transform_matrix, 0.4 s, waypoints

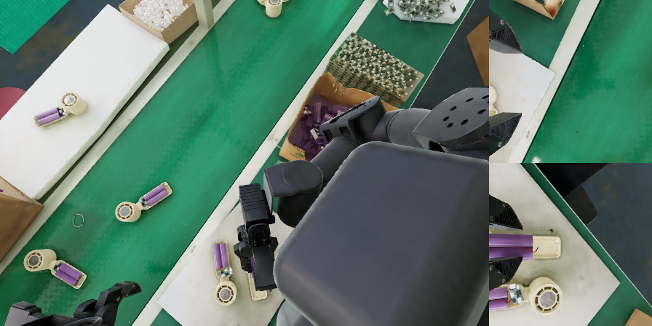R 89 95 108, -40 30 -86, 59 81 1, 35. L 232 349 178, -11 -7 -99, 58 -82 0, 75. Camera 164 58 851, 17 -18 -97, -72 -70 0
right matrix: -0.704 0.586 -0.401 0.089 0.501 0.810 0.304 0.095 0.503 0.013 -0.864 0.108; gripper: 0.035
left matrix: 0.811 0.575 -0.107 0.232 0.571 -0.818 -0.074 0.349 -0.130 -0.001 -0.991 0.178; gripper: 0.075

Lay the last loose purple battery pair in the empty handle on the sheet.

right matrix: -0.709 0.580 -0.402 0.083 0.500 0.815 0.294 0.102 0.498 0.007 -0.867 0.107; gripper: 0.024
left matrix: 0.813 0.573 -0.109 0.232 0.568 -0.820 -0.073 0.349 -0.131 -0.002 -0.991 0.178; gripper: 0.076
